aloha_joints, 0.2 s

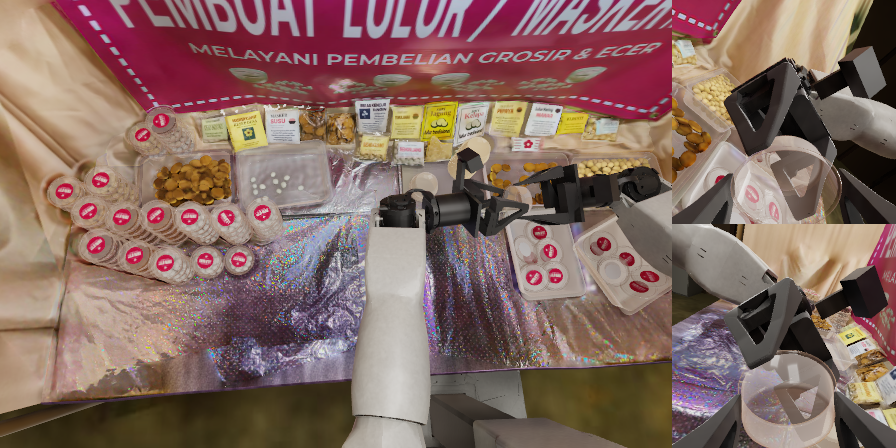R joints -10 -14 24 70 -14 30 77, 485 34 168, -11 99 0, 96 11 25, 56. L joints 1 17 -14 -78 30 28 72, 483 53 170, 12 -99 0, -70 -8 71, 63. Torso joints -168. Base. Camera 272 394 775, 28 -4 -96, -3 -100 3
[0.010, 0.303, -0.242, -1.369, 0.529, 0.492, 1.259, 0.70, -0.177, -0.245, 0.425, 1.225, -0.241, 0.520, 1.350, 0.62, -0.168, 0.000, 0.000, 0.000]

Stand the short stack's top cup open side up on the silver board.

[0.010, 0.303, -0.242, -1.368, 0.529, 0.490, 1.259, 0.64, -0.177, -0.245, 0.425, 1.225, -0.241, 0.520, 1.350, 0.61, -0.168, 0.000, 0.000, 0.000]
